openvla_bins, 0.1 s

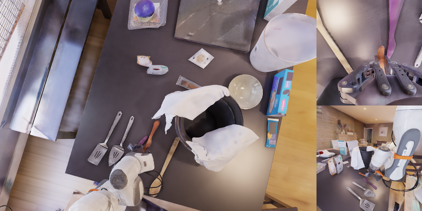R -59 200 1368, 25 -19 95, -80 -59 9, 20. Camera 1431, 0 -11 -99

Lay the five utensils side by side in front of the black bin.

131 135 129 128 128 129 1
